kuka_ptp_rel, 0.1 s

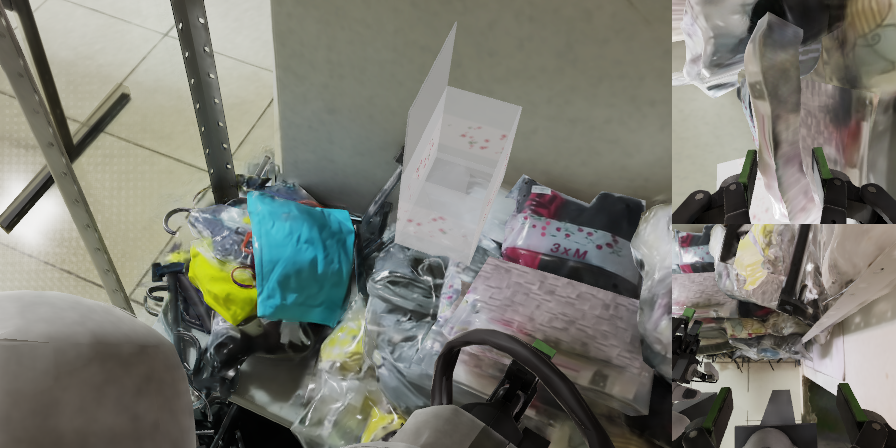R joints -7 -90 -8 -168 -4 107 -7, 243 -333 649, 48 0 -88, 0 -100 0, 91. L joints -119 36 56 -143 124 143 -93, 387 -93 344, 91 -21 -36, -35 8 -93, 52. Camera -47 -52 1099, 56 24 -79, 39 -92 0

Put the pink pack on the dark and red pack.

L: PTP_REL {A1 -0.05, A2 0.10, A3 -0.09, A4 -0.08, A5 0.33, A6 -0.24, A7 -0.33}
L: GRIP(12.5)
